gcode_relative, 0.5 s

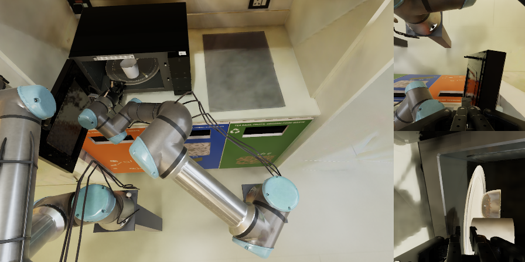R 597 322 79, 90 -24 -37, 36 -8 93, 19. L 248 476 289, 8 0 -100, -2 100 0, 0. Camera -131 -36 921, 47 -1 -88, -4 -100 -2

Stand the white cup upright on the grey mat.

T1 G91 G1 X-24.9 Y-23.8 Z20.5 A-23.0 B6.1 C18.3 S26.9
T2 G91 G1 X0.0 Y0.0 Z0.0 A0.0 B0.0 C0.0 S0.0
